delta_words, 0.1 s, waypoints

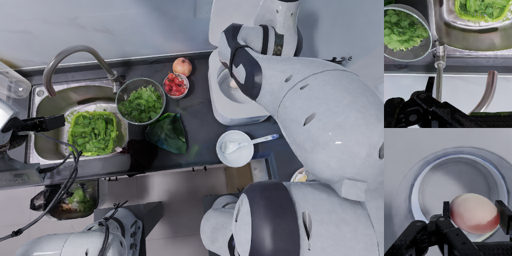R 194 702 354, -2 100 -9, -100 -1 9, 54. L -383 528 151, -3 89 45, -99 3 -12, 88. Camera 913, 0 97 24, 100 0 0

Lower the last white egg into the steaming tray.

R right 5 down 43 away 2 tipaway 3 close 11 L tipaway 0
